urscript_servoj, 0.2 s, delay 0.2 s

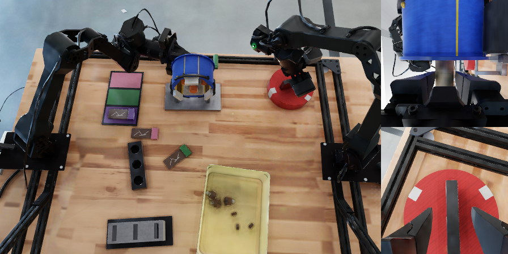R joints -45 107 74 -71 27 120, 255 -319 99, 16 -48 -86, -95 -31 0, 39. L joints 52 140 72 77 69 -97, 286 21 125, -31 -95 5, 0 -6 -100, 30. Camera -232 -10 863, 37 3 -93, 4 -100 -1
servoj([-0.7926, 1.8596, 1.2896, -1.2443, 0.4735, 2.0892]) # right
rq_move(130) # right
servoj([0.8993, 2.4463, 1.2601, 1.3451, 1.1990, -1.6921]) # left
rq_move(159) # left

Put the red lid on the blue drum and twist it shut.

servoj([-0.7928, 1.9064, 1.2019, -1.1122, 0.4724, 2.0892]) # right
rq_move(126) # right
rq_move(255) # left
